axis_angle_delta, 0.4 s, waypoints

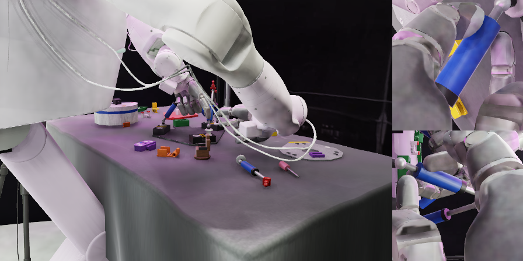R 403 -164 81, -52 85 -12, -67 -32 67, 35, tips -52 -75 197, -49 -117 196, -27 -78 95, -8 -80 90, 11 -87 79. L 423 -91 73, -10 -74 -66, 50 54 -68, 14, tips -46 84 190, -47 108 191, -30 81 94, -8 84 90, 10 90 79. Camera -225 -891 267, 58 78 -22, 80 -60 0

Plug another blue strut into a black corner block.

right position: 0.0 0.0 0.0; gripper: 3.8; thumb: 0.1 -0.1 0.0; index: 0.1 0.2 0.0
left position: 0.0 0.0 -0.6; gripper: 0.0; thumb: 0.0 -0.1 0.0; index: 0.0 0.0 0.0
